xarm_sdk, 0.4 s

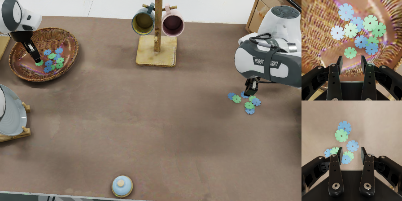R 578 -294 44, -2 1 -100, 97 -23 -2, 44. L 686 526 53, -2 1 -100, -76 -65 1, 44. Camera 3 -4 869, 52 6 -85, 7 -100 -3
right.set_servo_cartesian([577.8, -293.9, 43.5, -178.9, -0.2, 76.8])
right.set_gripper_position(425)
left.set_servo_cartesian([686.4, 526.3, 53.1, 179.3, 1.2, -49.1])
left.set_gripper_position(422)

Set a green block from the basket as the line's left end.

right.set_servo_cartesian([578.7, -296.9, 43.6, -179.6, -0.2, 77.8])
right.set_gripper_position(426)
left.set_servo_cartesian([688.2, 525.4, 53.2, 179.5, 0.3, -49.6])
left.set_gripper_position(425)
